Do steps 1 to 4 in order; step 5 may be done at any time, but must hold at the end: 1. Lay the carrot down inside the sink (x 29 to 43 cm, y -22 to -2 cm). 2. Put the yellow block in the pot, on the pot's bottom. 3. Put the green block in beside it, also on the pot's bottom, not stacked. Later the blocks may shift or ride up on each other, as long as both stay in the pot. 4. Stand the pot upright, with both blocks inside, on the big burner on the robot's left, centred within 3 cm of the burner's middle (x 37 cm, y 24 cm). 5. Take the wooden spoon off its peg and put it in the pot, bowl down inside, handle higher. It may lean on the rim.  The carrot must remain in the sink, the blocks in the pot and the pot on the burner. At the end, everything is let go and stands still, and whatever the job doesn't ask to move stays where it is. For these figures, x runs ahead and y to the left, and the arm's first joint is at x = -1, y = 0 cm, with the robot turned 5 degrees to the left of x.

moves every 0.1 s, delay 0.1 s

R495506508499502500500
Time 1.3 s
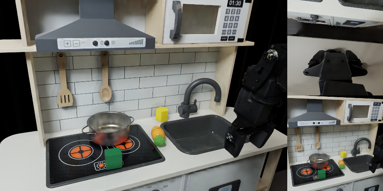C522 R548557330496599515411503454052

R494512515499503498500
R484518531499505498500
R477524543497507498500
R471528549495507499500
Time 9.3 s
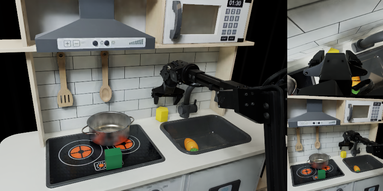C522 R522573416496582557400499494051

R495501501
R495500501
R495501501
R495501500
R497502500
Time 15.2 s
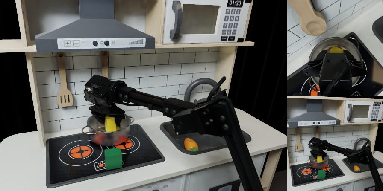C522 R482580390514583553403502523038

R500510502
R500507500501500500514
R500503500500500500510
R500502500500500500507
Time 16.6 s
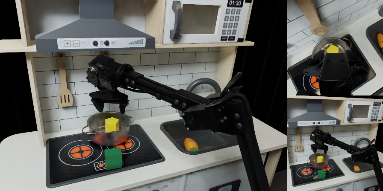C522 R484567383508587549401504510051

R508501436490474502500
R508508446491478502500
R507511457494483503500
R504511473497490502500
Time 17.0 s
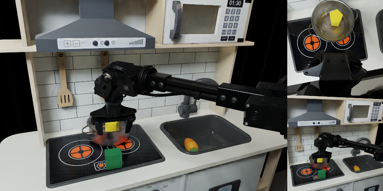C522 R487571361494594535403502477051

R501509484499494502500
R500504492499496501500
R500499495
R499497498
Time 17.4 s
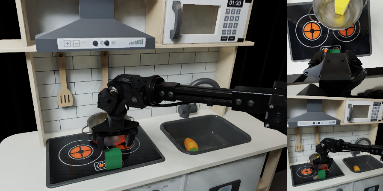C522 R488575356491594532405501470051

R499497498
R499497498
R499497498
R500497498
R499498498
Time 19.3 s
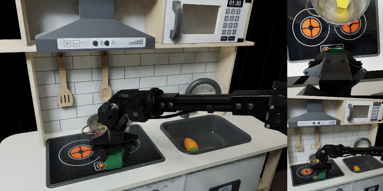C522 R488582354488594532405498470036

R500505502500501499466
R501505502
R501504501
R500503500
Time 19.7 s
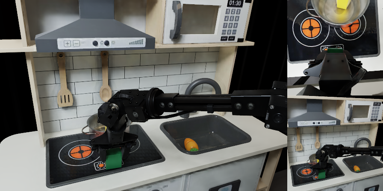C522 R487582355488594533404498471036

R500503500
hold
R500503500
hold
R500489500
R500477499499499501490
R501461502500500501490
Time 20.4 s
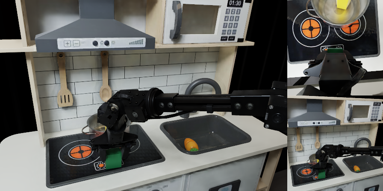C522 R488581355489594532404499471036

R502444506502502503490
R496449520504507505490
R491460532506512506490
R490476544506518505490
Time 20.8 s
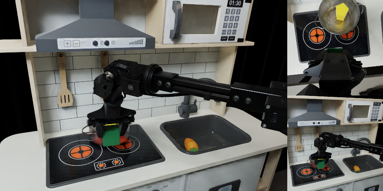C522 R485566359489593535403498475036

R490492550504521503490
R493502542499520500490
R497508532495519498490
R499506519494514498490
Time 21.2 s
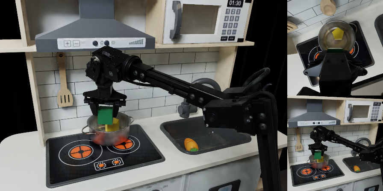C522 R480565375497592538400496502036

R500504512495509499490
R501497505498504501490
R502492501
R503489500
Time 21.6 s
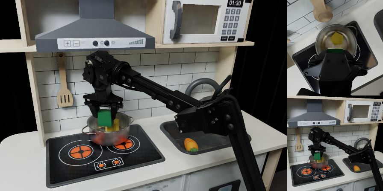C522 R480569380505594533401501512036

R503489499
R503488499
R503489499
R502491499
R501494499
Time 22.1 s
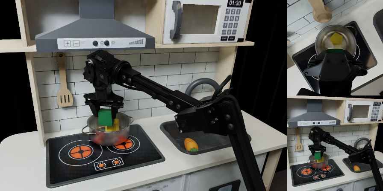C522 R480568380505594533401501512036

R501497500
R500497499
R501497500
hold
R498500496501500500490
R497501493502500500490
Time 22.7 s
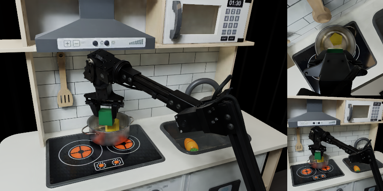C522 R480568380505594533401500513036

R498511494
R499523497
R498523499
R498518499
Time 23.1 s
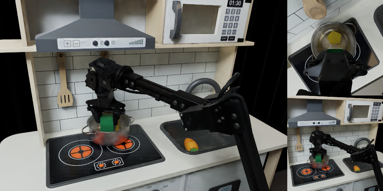C522 R481574379505594532401500515036

R497514499
R498512499
R498507499501499500514
R498502499501499500510
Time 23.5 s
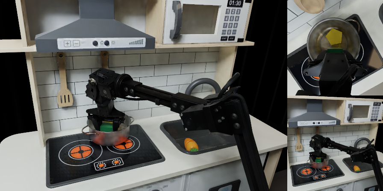C522 R481579379505595532401500515036

R498501499501499500507
R498501499
R498501499
R498501499
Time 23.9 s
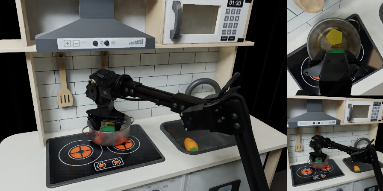C522 R481579379505595532401500515045

hold
hold
hold
hold
hold
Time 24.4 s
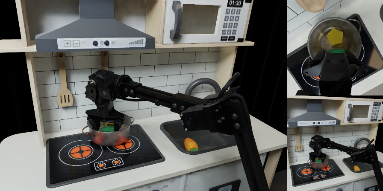C522 R481579379505594533401500515045

R500491499
R499480498499499500500
R503474501
R506471504498501500500
R515481506499503501484
R523493506499503501484
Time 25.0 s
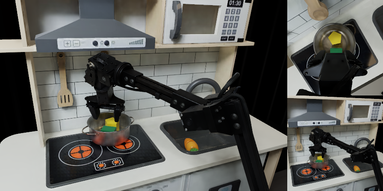C522 R481569379504594534401499515042

R532499507498504500491
R537498509498505501500
R529502507498504501500
R517505504498503501500
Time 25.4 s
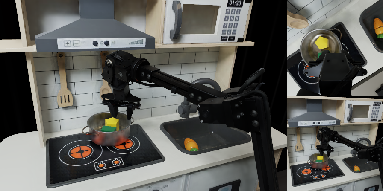C522 R492569381507595531402500520029

R508504502
R503502501
R502500501
hold
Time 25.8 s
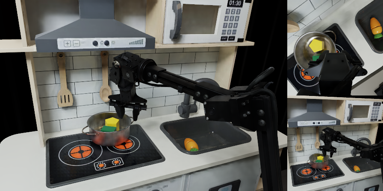C522 R495570382508595530403501522029

R502500501
R502500501
hold
hold
hold
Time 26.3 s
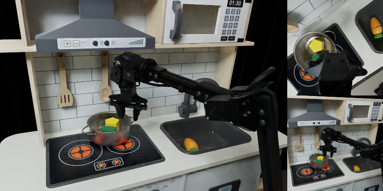C522 R495570382507595530403500522029

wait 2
R501507502500497500500
R502513504501494501500
R502521503500496500500
R502525502
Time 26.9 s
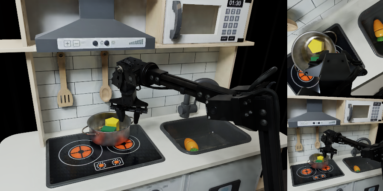C522 R495574383505595530401499517029

R501521501500501498500
R501517501
R500510501499501499479
R500505500499501499479
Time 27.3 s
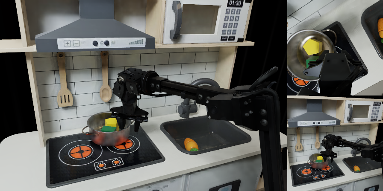C522 R496579383504595531401499516023

R501504500500501499491
R500503500
R500503500
R500503500
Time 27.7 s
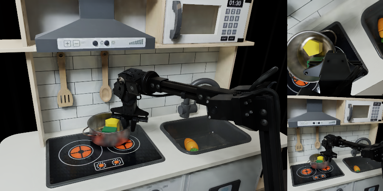C522 R496579383504595531401499516008

R500503500
R500502501
R500502500
R500502500
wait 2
R497487496500498500493
R493473493500496501493
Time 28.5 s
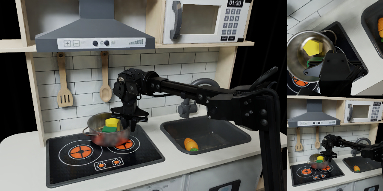C522 R496579383504595531401499516008

R483475484500487501494
R472478476501479503494
R465488468501474502494
R461493463501472502494
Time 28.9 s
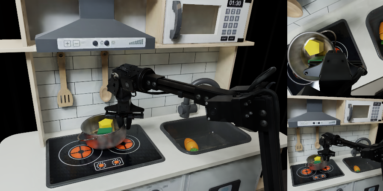C522 R491576379502595530400502500007

R472503473500480502494
R482513484500488502494
R493513493500495501494
R499511496
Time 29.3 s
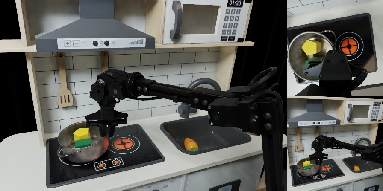C522 R481577371492595531402499479007

R499508496499498499520
R499506495499499499520
R499504496499499499514
R498498498
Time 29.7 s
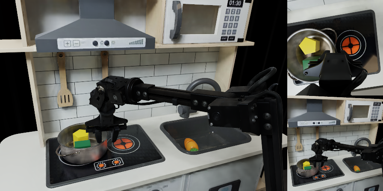C522 R481581370493595530403500477025

R498498498
R498497498
R498498499
hold
R499498499
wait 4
R500484499
R500470499500499501500
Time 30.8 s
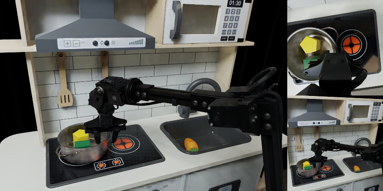C522 R481580369493595530403500477026

R500461505507498502515
R501458511513499503515
R501461521523498507507
R499467528532498511500
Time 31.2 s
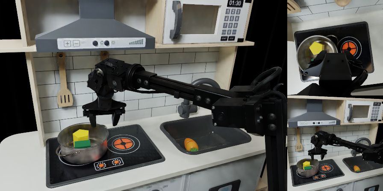C522 R480568373488590542403499475040

R502465532535499511500
R506460533534499510500
R505460527529499509500
R504464523524499507500
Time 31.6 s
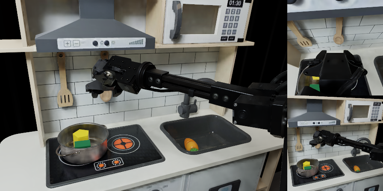C522 R478553386474557578405499470040

R501477520516500505500
R501490519510501503500
R501497513505501501500
R503499506
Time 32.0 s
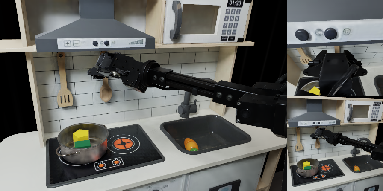C522 R478543392470536588405499468040

R502501504
R502501503
R502501504
R502501504
R502500502
R502501501
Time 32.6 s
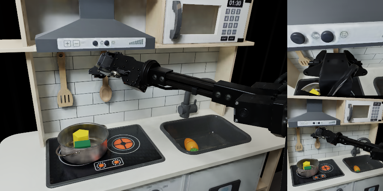C522 R478543393470536588405499468040

hold
hold
R498503507
R496507514499499500500
R495509519
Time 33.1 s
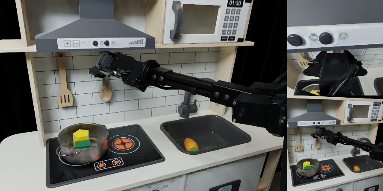C522 R478543394470535589405499468040

R495511521
R495510517
R496509513
R497505506500500499460
